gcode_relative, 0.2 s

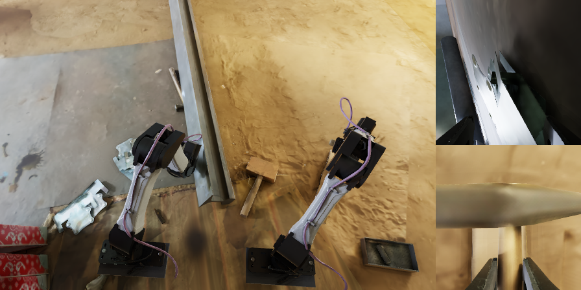R 454 -538 56, 32 -18 -93, -39 -92 4, 16. L 422 226 48, 57 72 -40, -29 -27 -92, 45. Camera -134 -44 1023, 53 3 -85, 5 -100 0

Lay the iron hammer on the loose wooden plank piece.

T1 G91 G1 X-0.1 Y0.1 Z-4.5 A0.2 B0.1 C0.0 S0.1
T2 G91 G1 X4.2 Y5.3 Z-1.8 A-0.1 B-0.3 C0.8 S43.8
